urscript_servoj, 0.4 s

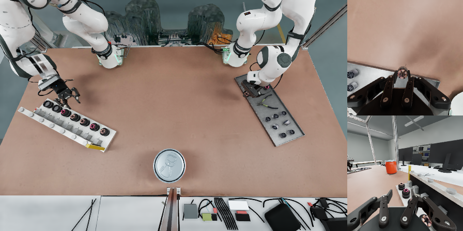R joints 1 19 -44 -148 97 93 -159, 470 -623 168, 74 64 -22, 65 -76 -1, 61. L joints 8 -6 -8 -164 -1 155 59, 350 532 80, -3 -1 -100, -84 -54 3, 36. Camera 818 25 943, -33 -2 -94, 0 100 -2
servoj([0.0252, 0.3306, -0.7608, -2.5793, 1.6958, 1.6195, -2.7677]) # right
rq_move(78) # right
servoj([0.1352, -0.1039, -0.1428, -2.8557, -0.0132, 2.7118, 1.0224]) # left
rq_move(152) # left

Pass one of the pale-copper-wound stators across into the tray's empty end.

servoj([-0.2102, 0.6570, -0.7655, -2.3519, 1.7355, 1.4103, -2.7872]) # right
rq_move(80) # right
servoj([0.3099, -0.1644, 0.1100, -2.9602, 0.1128, 2.7930, 1.5102]) # left
rq_move(255) # left
